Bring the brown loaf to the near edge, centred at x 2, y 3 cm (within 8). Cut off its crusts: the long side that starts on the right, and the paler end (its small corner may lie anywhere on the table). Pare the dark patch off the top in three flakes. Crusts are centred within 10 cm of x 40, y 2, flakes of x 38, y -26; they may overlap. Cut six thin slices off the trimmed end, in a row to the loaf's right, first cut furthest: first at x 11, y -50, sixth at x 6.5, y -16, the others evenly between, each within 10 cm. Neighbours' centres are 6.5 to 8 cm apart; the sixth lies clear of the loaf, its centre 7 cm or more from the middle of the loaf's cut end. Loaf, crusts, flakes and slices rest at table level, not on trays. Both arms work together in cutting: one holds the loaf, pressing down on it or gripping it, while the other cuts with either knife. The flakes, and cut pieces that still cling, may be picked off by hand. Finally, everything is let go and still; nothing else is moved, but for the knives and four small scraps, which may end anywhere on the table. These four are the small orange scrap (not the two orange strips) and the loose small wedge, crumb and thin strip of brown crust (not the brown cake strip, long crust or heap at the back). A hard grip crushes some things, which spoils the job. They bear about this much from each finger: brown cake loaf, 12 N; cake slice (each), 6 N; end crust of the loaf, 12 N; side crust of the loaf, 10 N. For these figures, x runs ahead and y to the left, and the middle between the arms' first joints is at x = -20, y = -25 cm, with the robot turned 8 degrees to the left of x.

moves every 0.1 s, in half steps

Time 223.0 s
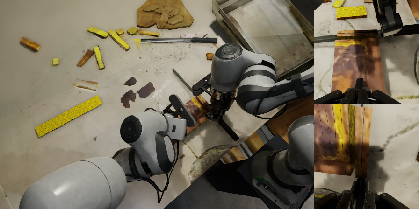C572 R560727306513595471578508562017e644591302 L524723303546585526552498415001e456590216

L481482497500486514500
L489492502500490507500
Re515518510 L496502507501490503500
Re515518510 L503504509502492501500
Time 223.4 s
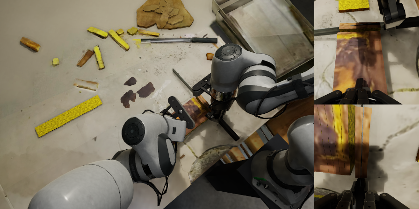C572 R560727306513595471578508562017e644592302 L521724302542587526554499416001e460587214

L509504511502492501500
L509510511503492499500
L509508511503492499500
R497498501503500495490 L509506511503492499500
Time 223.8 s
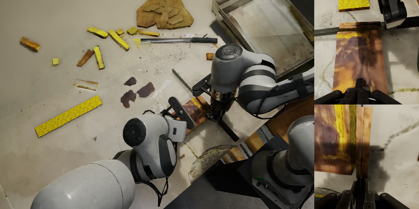C572 R560727305513595470578509562017e646593304 L521724302541587527554500416001e461587215

R494498498508498488490 L509506511501492498500
R491498496511498488490 L509506511501492498500
R488498497511496488490 L509506511501492498500
R488498499508496491490e464486510 L509506511501492498500
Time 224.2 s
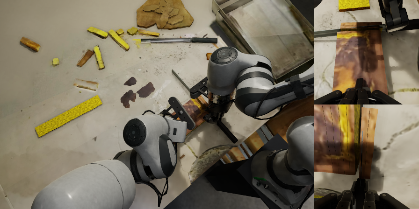C572 R558727303516595472579505562017e644593305 L521725302541587527554501416001e461587215

R490498501507496493490e471486507 L509506511501492498500
R497498508506498494490 L509504511501492498500
R501498510505498496490 L509504511501492498500
R501498510 L509504511501492498500
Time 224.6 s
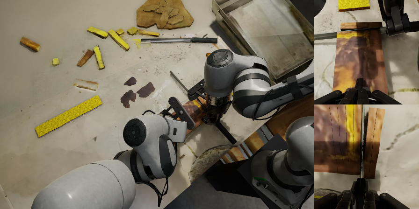C572 R557727303517595473578504562017e642593307 L521725302541587527554501416001e461587215

R501498510 L509504511501492498500
R501498510 L509504511501492498500
R501498510 L509504511501492498500
R502498508 L509504511501492498500
R503500507 L509504511501492498500
R504500505 L509504511501492498500
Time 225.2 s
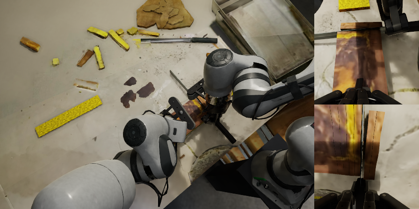C572 R557727303517595473578503562017e642593307 L521725302541587527554501416001e461587215

R504500505 L509504511501492498500
R504500505 L509504511501492498500
R504500505 L509504511501492498500
R505502503 L509504511501492498500
R505502503 L509506511501492498500
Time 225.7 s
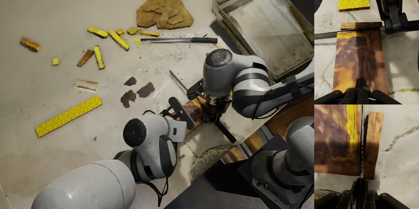C572 R557727304518595474578503563017e641593307 L521725302541587527554501416001e461587215

R503502502 L509506511501492498500
L509504511501492498500
L509504511501492498500
L509504511501492498500
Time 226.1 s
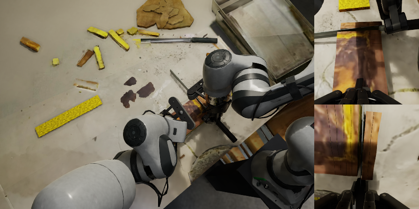C572 R558727304519595475577501563017e640592306 L521725302541587527554501416001e461587215

L509504511501492498500
L509504511501492498500
L509504511501492498500
L509504511501492498500
L509504511501492498500
L509502511501492498500
L508500510501492498500
L508500510501492498500
L508500510501492498500
L508500510501492498500
L508500510501492498500
L508500510501492498500
L508500510501492498500
L508500510499492497500
L508500510499492497500
R501488496504502505490 L507498507499492497500
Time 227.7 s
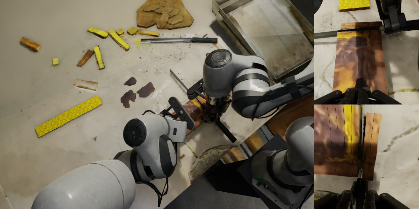C572 R557727304518595475578501563017e641592306 L521725302541587527554501416001e461587215

R502474494507502507490 L506496506501492498500
R509464497511502509490 L506496506501492498500
R520460499512502511490 L506496506501492498500
R540472508508502510490 L506496506501492498500
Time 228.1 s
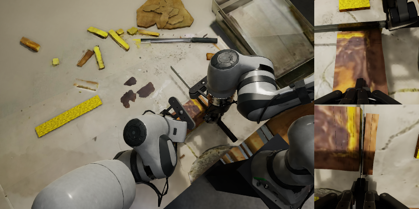C572 R558723304516597479578501562017e645590300 L521725302541587527554501416001e461587215

R555482515504502508490 L506496506501492498500
R549510516501500506490 L506496506501492498500
R536530515501496506490 L506496506501492498500
R516544508501494506490 L506496506501492498500
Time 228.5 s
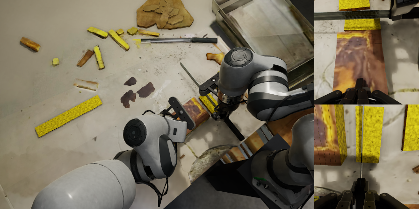C572 R566724306514597479581501559017e650590294 L521725302541587527554501416001e461587215

R503548502501492506490 L506496506501492498500
R499544502502492504490e490520539 L506496506499492497500
R497530505504490501490e492516533 L506496506499492497500
R494524506506492499490 L506496506499492497500
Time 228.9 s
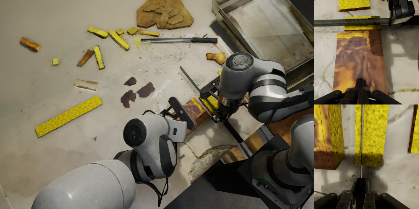C572 R566730305512597478580504560017e650592298 L521725302541587527554501416001e461587215

R488518507506494499490 L506496506501492498500
R488516507504496501490 L506496506501492498500
R485512504504496501490 L506496506501492498500
R483510503504496501490 L506496506501492498500
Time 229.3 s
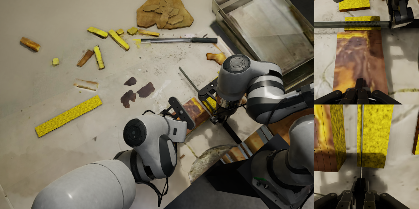C572 R565731304513597478580503560017e648592300 L521725302541587527554501416001e461587215

R483508503504496501490 L506496506501492498500
R482508502504496501490 L506496506501492498500
R479508498504494501490e498518525 L506496506501492498500
R481508499503494502490e500520524 L506496506499492497500
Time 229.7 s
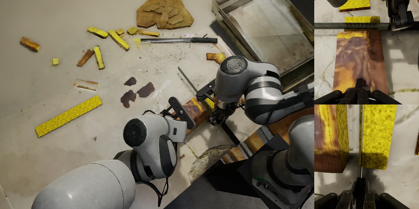C572 R564731303514597478580502560017e647592302 L521725302541587527554501416001e461587215

R484508502503494502490 L506496506499492497500
R488508504 L506496506499492497500
R489506505 L506496506501494498500
R489506505 L506496506501494498500
R489506505 L506496506501494498500
R489506505 L506496506501494498500
R489506505 L506496506501494498500
R489506505 L506496506501494498500
R489506505 L506496506501494498500
R489506505 L506496506501494498500
R491496506501496503490 L505496503501494498500
R491486506498496499490 L504496501501494498500
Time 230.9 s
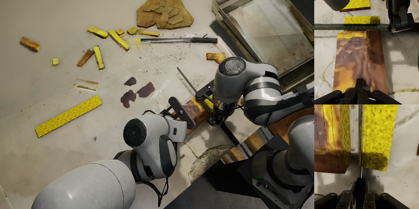C572 R563731303514597479580502561017e646592302 L521725302541587527554501416001e461587215

R492474509497496498490 L504496501501494498500
R492466509492496497490 L504496501499494497500
R490470508493498500490 L504496501499494497500
R491476506494496501490 L504496501499494497500
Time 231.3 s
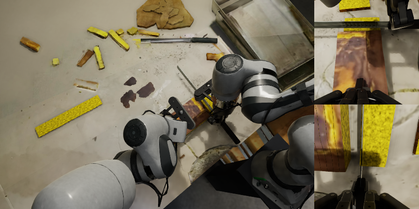C572 R563729304517596479580500560017e646592302 L521724302541587527554501416001e461587215

R506484516490496508490 L504496501499494497500
R522488524487496513490 L504496501499494497500
R534488535484496516490 L504496501499494497500
R541490540482498519490 L504496501499494497500
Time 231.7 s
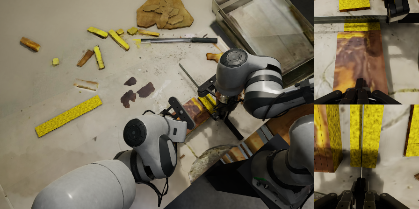C572 R567729308516596477579502561017e649592299 L521724302541587527554501416001e461587215

R540490537480500523490e609572460 L504496501499494497500
R535492533481500525490e606576460 L504496501499494497500
R517490521484498520490 L504496501499494497500
R501490510489498517490 L504496501499494497500
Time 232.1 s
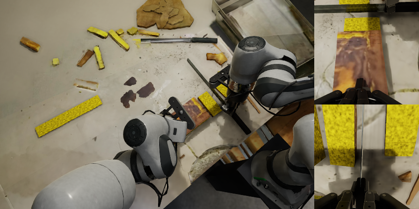C572 R574729313509595471579511560017e658596293 L521724302541587527554501416001e461587215

R489502502492496512490 L504496501499494497500
R486516500494494508490 L504496501499494497500
R487530501496494507490 L504496501499494497500
R486538507497494508490 L504496501499494497500
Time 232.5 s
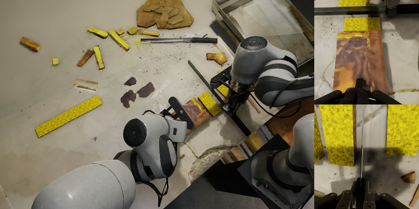C572 R575731312507594468580514559017e659598294 L521724302541587527554501416001e461587215

R485530512500494507490 L504496501499494497500
R484518513501494506490 L504496501499494497500
R477508509503494507490 L504496501499494497500
R473504504503494507490 L504496501499494497500
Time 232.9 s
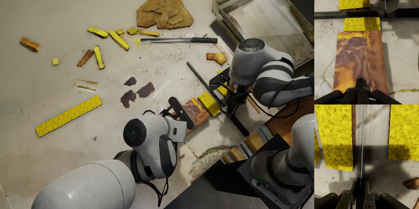C572 R574734312507594467579515559017e658599297 L521724302541587527554501416001e461587215

R469504499503496507490 L504496501499494497500
R466504494501496506490 L504496501499494497500
R469504496501498506490 L504496501499494497500
R468504493501498506490 L504496501499494497500
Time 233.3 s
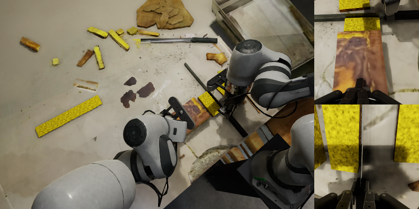C572 R572734311507594467579515560017e657599299 L521724302541587527554501416001e461587215

R468502493501498506490 L504496501499494497500
R470502494501498506490e527546518 L504496501499494497500
R470502492501498506490e525546519 L504496501499494497500
R466502489501498506490 L504496501499494497500
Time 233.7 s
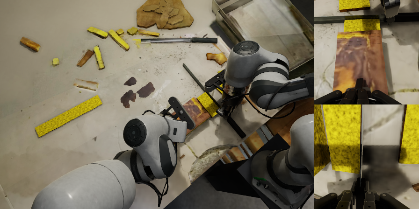C572 R570734310507594468579514560017e656600300 L521724302541587527554501416001e461587215

R468502490501498506490 L504496501499494497500
R474502492501498506490 L504496501499494497500
R479504495501498506490 L504496501499494497500
R482504498501498506490 L504496501499494497500
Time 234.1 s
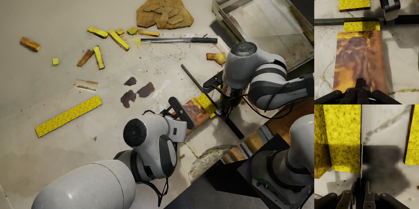C572 R569734309507594468579514560017e656600301 L521724302541587527554501416001e461587215

R485504497501498506490 L504496501499494497500
R484502499501498506490 L504496501499494497500
R483502496498498506490 L504496501499494497500
R484500494498498506490 L504496501499494497500
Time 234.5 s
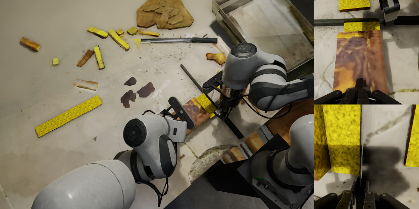C572 R568734309507595469578515561017e658602302 L521724302541587527554501416001e461587215

R488498497 L504496501499494497500
R491498499 L504496501499494497500
R493496500 L504496501499494497500
R494496501 L504496501499494497500
